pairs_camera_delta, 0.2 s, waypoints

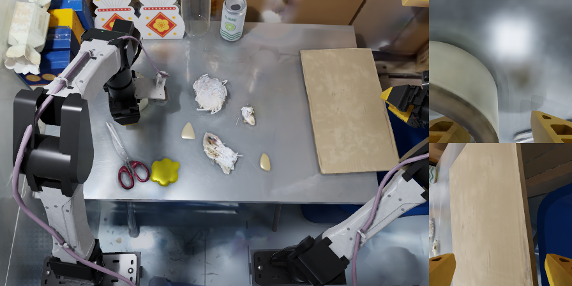R 447 -105 924, -66 -30 68, 62 30 73, 70. L -212 -83 896, -6 41 91, 20 90 -39, 45. Camera 854, 5 -34 -94

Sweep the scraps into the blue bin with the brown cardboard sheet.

R: position x=+3 y=-10 z=-1 rotation rx=+3.9 ry=-1.0 rz=+0.5 grip=+1 | L: position x=+9 y=-13 z=-37 rotation rx=+3.4 ry=+0.5 rz=-0.1 grip=+8
